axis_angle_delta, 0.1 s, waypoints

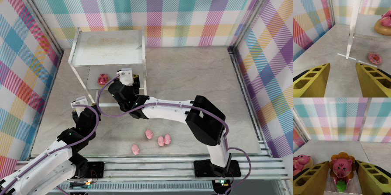R 378 96 202, 96 8 -26, 9 -100 1, 57. L 257 287 132, 84 31 -45, 35 -94 0, 55. Camera -107 1 854, 50 1 -87, -1 -100 -1

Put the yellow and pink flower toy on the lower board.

right position: 0.3 0.0 -0.2; rotation: -0.39 0.05 0.92 0.6; gripper: 2.7
left position: 0.0 0.0 -0.1; rotation: 0.29 0.88 0.38 0.2; gripper: 5.5
